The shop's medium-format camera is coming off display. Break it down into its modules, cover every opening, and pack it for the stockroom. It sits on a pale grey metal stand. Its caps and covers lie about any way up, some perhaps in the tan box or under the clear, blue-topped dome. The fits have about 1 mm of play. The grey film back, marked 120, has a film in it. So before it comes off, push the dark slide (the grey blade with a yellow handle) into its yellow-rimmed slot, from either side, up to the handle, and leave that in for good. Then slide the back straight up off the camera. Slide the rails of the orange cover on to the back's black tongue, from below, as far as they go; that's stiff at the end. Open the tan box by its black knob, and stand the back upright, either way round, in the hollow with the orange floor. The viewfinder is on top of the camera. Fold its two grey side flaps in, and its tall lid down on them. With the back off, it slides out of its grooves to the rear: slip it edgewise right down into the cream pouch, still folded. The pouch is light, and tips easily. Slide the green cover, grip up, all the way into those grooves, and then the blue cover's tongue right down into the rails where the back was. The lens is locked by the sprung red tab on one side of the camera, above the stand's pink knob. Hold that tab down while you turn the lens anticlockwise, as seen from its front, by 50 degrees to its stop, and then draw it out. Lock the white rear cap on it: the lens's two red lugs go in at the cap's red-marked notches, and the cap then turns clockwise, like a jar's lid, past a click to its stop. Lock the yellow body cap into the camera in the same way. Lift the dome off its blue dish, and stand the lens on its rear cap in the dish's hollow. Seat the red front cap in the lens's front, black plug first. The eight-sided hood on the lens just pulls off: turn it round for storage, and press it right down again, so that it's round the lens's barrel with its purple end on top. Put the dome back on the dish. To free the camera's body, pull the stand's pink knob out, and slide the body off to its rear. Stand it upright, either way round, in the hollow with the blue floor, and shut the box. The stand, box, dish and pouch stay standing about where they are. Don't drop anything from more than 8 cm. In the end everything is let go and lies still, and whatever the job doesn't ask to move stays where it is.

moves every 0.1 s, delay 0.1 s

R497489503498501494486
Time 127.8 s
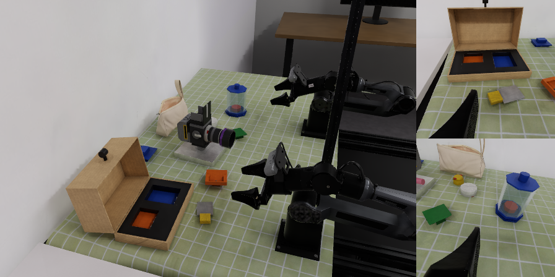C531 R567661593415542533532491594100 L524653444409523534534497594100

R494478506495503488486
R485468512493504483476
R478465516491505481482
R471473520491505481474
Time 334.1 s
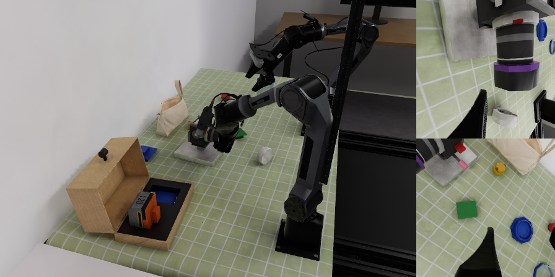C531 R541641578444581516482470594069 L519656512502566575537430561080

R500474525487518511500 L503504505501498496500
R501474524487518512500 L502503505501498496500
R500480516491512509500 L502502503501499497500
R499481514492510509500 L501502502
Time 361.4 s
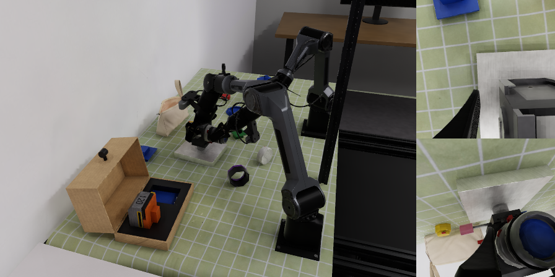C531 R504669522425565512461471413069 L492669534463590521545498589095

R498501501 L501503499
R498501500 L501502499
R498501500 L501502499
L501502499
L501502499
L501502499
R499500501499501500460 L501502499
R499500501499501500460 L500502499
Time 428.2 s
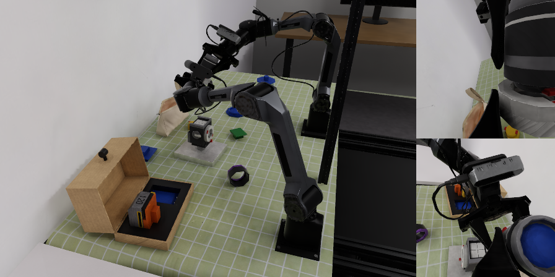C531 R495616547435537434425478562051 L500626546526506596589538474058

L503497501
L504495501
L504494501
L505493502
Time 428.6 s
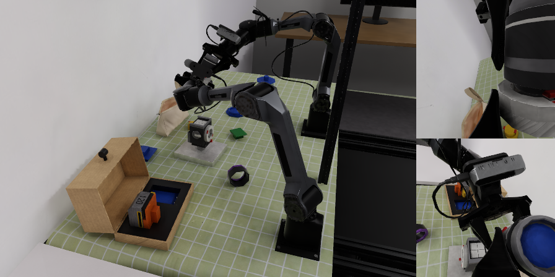C531 R495616547435537434425478562051 L500626546526507596589538473058

L505492502
L505491502
L506490502
L507488503
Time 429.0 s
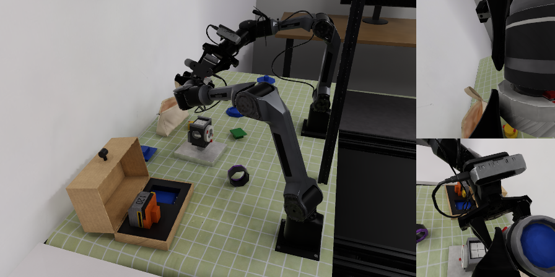C531 R495616547435537434425478562051 L500626546526508596589537473058

L508487503
L509485503502502500490
L509485503503502500490
L508486503503502500490
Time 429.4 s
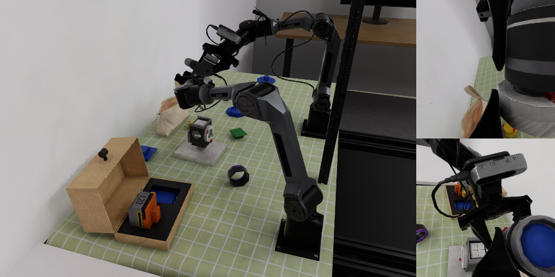C531 R495616547435537434425478562051 L500626546525509596589537473058

L508486503503502501490
L508486503503502501490
L509486503504502501490
L509486503504502500490
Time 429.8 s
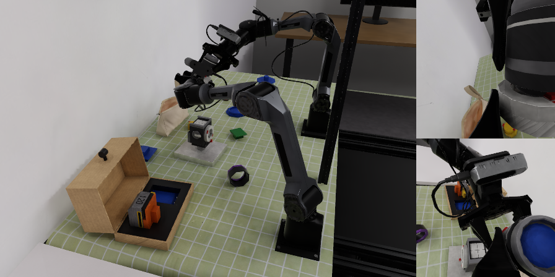C531 R495616547435537434425478562051 L500626546525510596589537473058

L509486503504502500490
L509486503504502500490
L506491501504502500490
L504496500504502500490
L504496500503502500490
L503499499503502500490
L501502499503502499490
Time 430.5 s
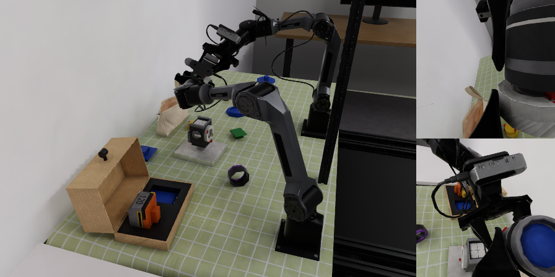C531 R495616547435537434425478562051 L500626546525509596589538473058

L500504498503502499490
L499507497502502499490
L498509497
L498511497
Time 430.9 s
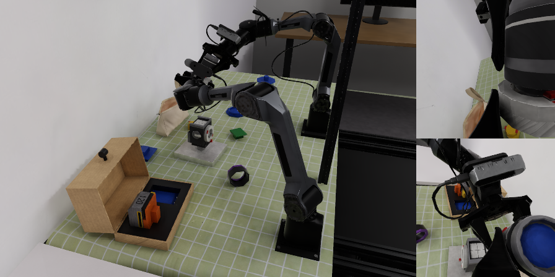C531 R495616547435537434425478562051 L500626547526507596588539474058

L498512497
L498511497
L497511497
L496511497
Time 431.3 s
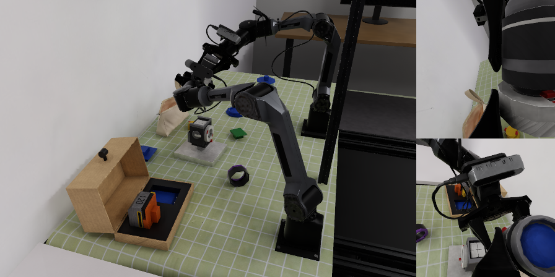C531 R495616547435537434425478562051 L501626546527506596588540473058

L496511497
L496511498
L497510498
L498506499
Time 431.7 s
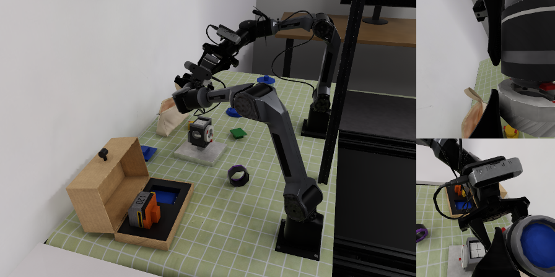C531 R495616547435537434425478562051 L500628546528506596588539472058

L499503499
L499503500
L499503500
L499503500
L499502500
L499502500
L499502499
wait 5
L500499501
L501497502
L502495502500500501490
L502493503500500502490
L502494503
L501494502
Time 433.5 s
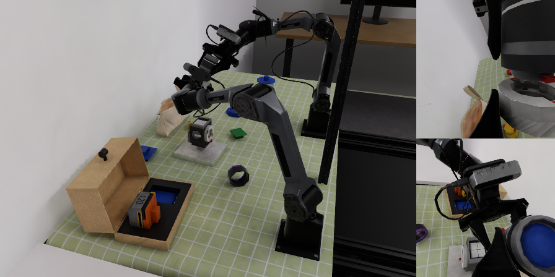C531 R495616547435537434425478562051 L500628546527506596588538472058

L501495502
L501495502
L501495502
L501496502
L501496502
L501497502
